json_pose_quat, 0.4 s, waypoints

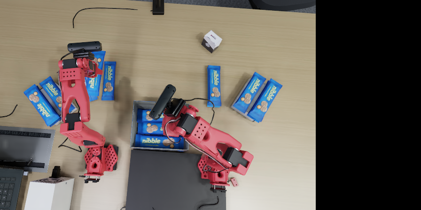R 101 -14 159, 15 26 -96, -99 7 -14, 33. L 252 230 115, 29 5 -96, 1 100 6, 35. Camera 3 -3 700, 25 2 -97, 7 -100 0
{"right": {"position": [0.101, -0.014, 0.159], "rotation": [0.144, -0.681, 0.717, 0.042], "gripper": 0.033}, "left": {"position": [0.252, 0.230, 0.115], "rotation": [0.145, 0.009, 0.989, 0.029], "gripper": 0.035}}

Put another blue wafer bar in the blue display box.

{"right": {"position": [0.153, -0.065, 0.162], "rotation": [0.155, -0.551, 0.820, 0.018]}, "left": {"position": [0.230, 0.174, 0.145], "rotation": [0.163, 0.182, 0.969, 0.027], "gripper": 0.029}}
